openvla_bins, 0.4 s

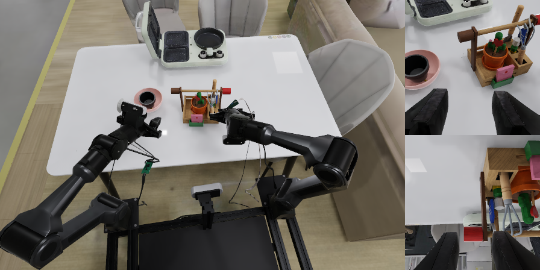R 102 -85 861, -1 -28 96, -100 1 -1, 27. L -179 -58 791, 33 -42 85, 92 34 -19, 38. Camera 885, -1 -50 -87

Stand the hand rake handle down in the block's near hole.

done
